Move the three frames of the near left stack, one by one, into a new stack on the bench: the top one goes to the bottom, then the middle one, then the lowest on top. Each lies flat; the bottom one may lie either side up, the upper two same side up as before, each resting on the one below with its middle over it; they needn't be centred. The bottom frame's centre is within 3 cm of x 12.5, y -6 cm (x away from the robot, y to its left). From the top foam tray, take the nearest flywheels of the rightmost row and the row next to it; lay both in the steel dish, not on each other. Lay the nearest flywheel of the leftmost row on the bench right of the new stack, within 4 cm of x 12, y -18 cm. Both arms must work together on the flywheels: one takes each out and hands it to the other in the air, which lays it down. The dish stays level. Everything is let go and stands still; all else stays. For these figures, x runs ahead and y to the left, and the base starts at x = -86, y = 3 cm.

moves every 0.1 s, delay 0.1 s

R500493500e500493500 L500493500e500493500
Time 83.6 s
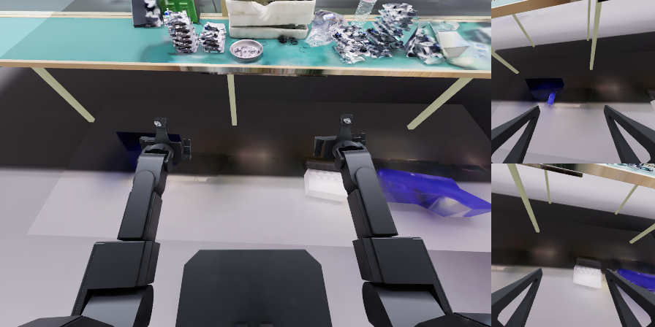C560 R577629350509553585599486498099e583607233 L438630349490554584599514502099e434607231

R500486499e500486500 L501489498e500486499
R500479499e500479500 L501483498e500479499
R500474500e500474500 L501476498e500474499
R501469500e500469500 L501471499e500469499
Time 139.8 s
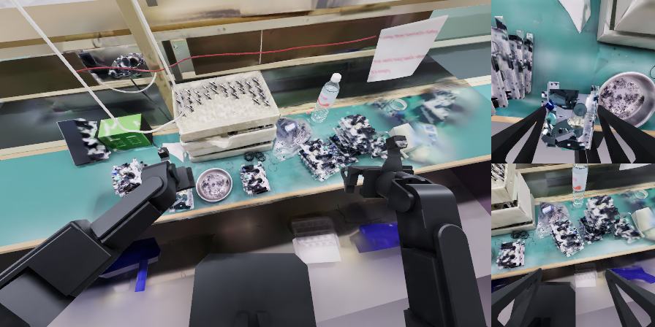C559 R574615314499571570600501501099e585605206 L439651317493597524595499532079e400594247

hold
hold
hold
hold
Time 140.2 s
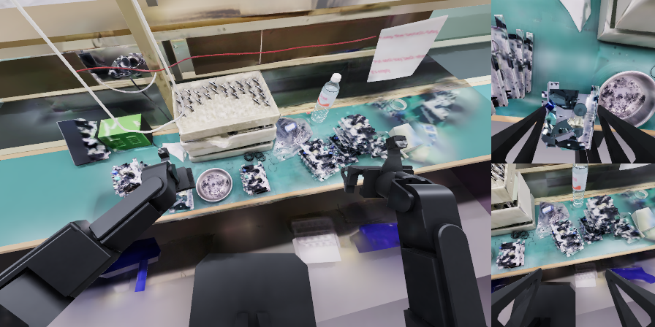C559 R574615314499571570600501501099e585605206 L439651317493597524595499532079e400594247

L505498501
L510497502
L524493506
L533489511
L553484520502502497490
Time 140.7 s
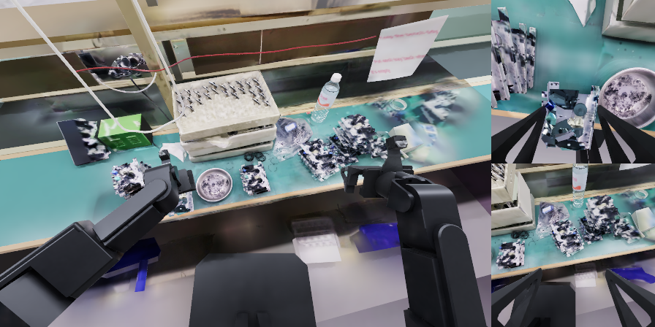C559 R574615314499571570600501501099e585605206 L442651315490597521594503533079e404595251

L560482525502502498490
L564487524502502498490
L563491522
L560497519e547500540
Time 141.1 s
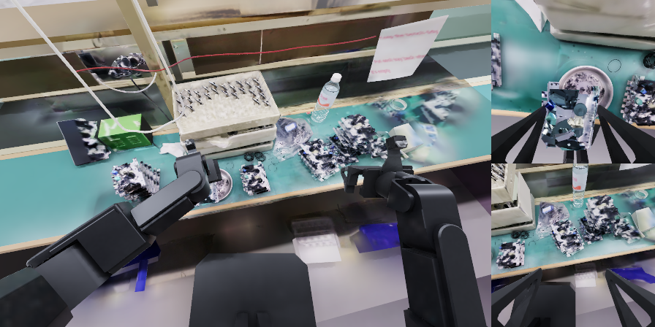C559 R574615314499571570600501501099e585605206 L466645322493597524595499531079e417597263

L559499520e550497539
L557499523
L555500522
L547501520
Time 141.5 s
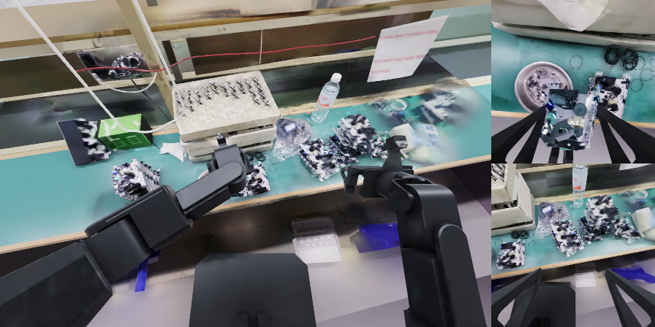C559 R574615314499571570600501501099e585605206 L485646327494597523595498531079e433598274

L541501520
L530503520
L524505518
L515507514
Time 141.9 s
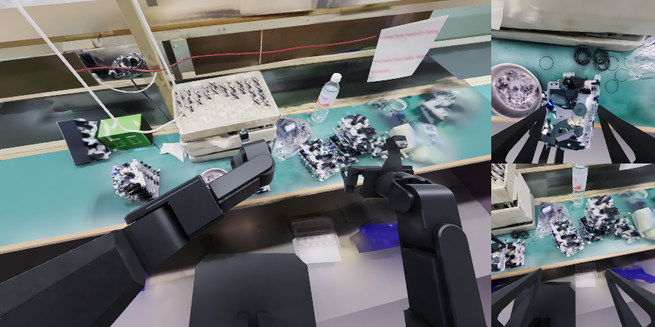C559 R574615314499571570600501501099e585605206 L500648332493597525596499529079e448598278

L510508512
L505507510
L504507506
L503506504
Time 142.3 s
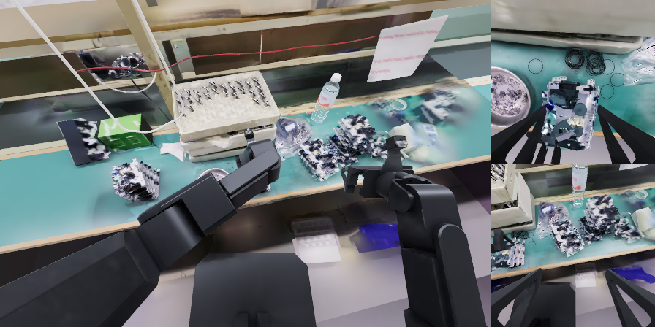C559 R574615314499571570600501501099e585605206 L503651335493597525595499530079e454598279

L503506502
L504503501
L504502501
L504501500
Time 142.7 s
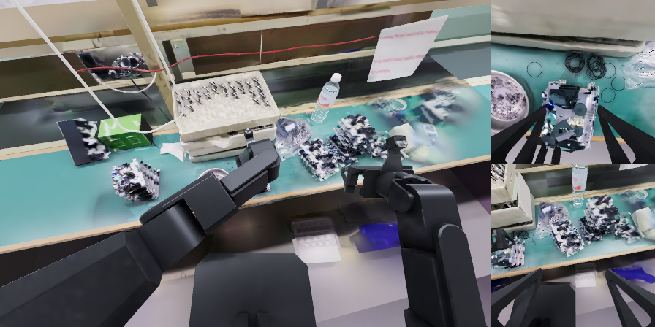C559 R574615314499571570600501501099e585605206 L503652337492596525595500530079e455598278

L504501500
L504501500
L504501500
L504500500
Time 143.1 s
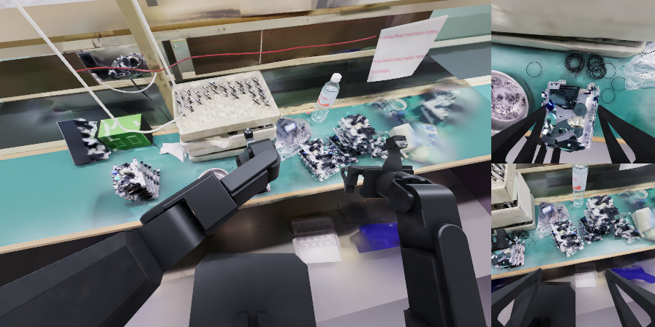C559 R574615314499571570600501501099e585605206 L503653337492597525595500531079e455598278

L504499500
L504499500
L503500499
L503500499
L503500500
L503499500
L503500499
L503500499
L503500499499501500516
L503499500499501500516
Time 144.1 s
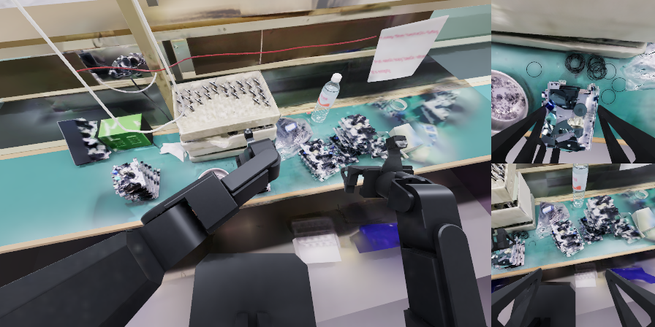C559 R574615314499571570600501501099e585605206 L503653337492597525595499531080e455598278

L502500500499501500514
L498499502
L496499502
L496499502
